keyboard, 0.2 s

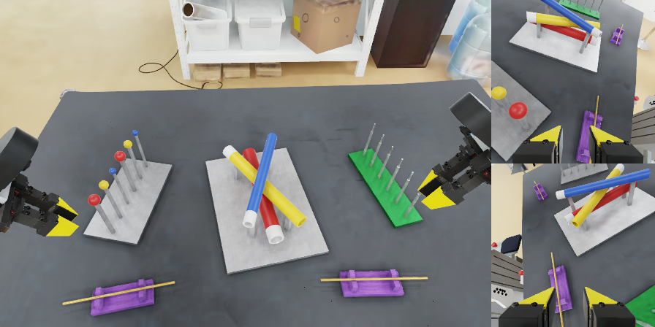R 273 420 302, -57 81 -12, 22 29 93, 25. L -270 437 269, 57 82 3, 40 -24 -89, 24. Camera 592, -1 75 66, 100 1 0

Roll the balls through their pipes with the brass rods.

R> f14 s17 q5 l1 x1 L> f10 s20 e5 j1
